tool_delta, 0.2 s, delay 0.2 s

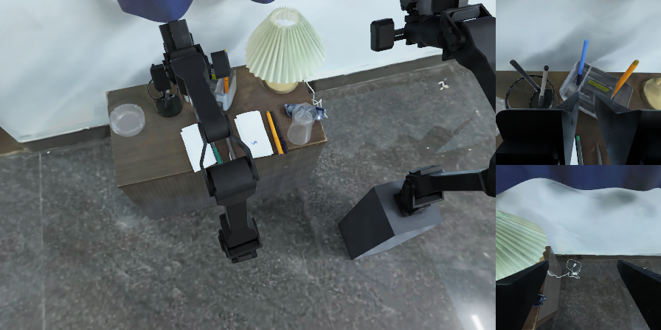R 348 616 629, -18 64 75, 97 -2 25, 86. L -135 739 595, -7 77 64, 98 -9 20, 18. Camera 900, 1 91 41, 100 -1 0

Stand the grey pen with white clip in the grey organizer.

R500500500500500500500 L474509506501490499501
